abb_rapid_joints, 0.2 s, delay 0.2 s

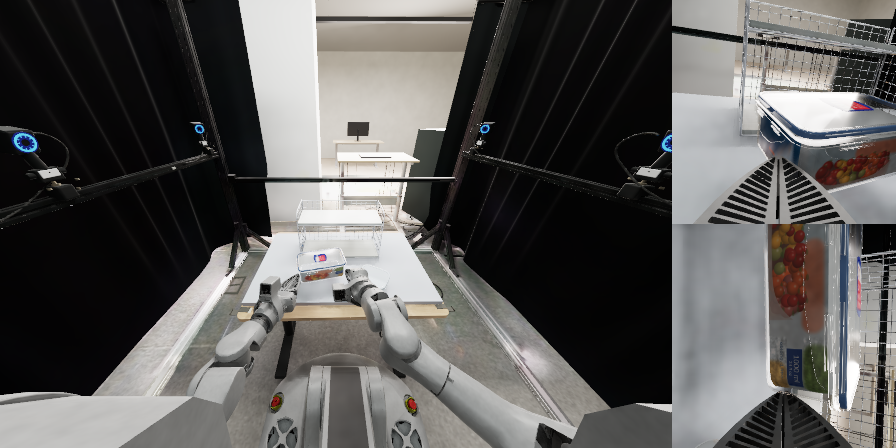R joints -67 -25 -47 -114 -76 -38 36, 449 -15 72, 87 20 -45, 44 10 89, 0. L joints 97 3 -2 -116 -7 13 -12, 416 183 76, 95 -21 -23, -19 -98 10, 0. Base. Camera -123 26 621, 87 1 -49, 1 -100 0
T_ROB_R: MoveAbsJ [-66.5,-24.5,-47.2,-113.7,-76.4,-38.1,36.0], vmax, fine, tool0;
T_ROB_R: g_MoveTo 0.0;
T_ROB_L: MoveAbsJ [97.3,3.5,-2.4,-116.1,-6.9,13.4,-12.3], vmax, fine, tool0;
T_ROB_L: g_MoveTo 0.0;
Set_base [0.0,0.0,0.0];

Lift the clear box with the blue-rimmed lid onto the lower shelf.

T_ROB_R: MoveAbsJ [-64.8,-20.7,-48.5,-110.0,-78.6,-40.7,36.5], vmax, fine, tool0;
T_ROB_L: MoveAbsJ [93.1,5.7,-4.0,-112.4,-8.7,14.4,-16.2], vmax, fine, tool0;
Set_base [-0.1,0.0,0.0];
